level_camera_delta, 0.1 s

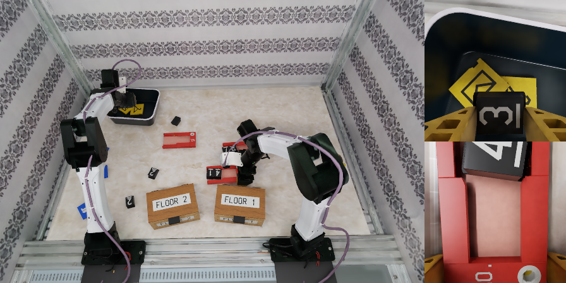R 74 878 447, -34 94 -3, -7 0 100, 70. L -397 813 765, -5 78 63, 99 -2 11, 33. Camera 893, -2 83 56, 100 3 0

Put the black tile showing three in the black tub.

R500500500500500500491 L500520501499502501493
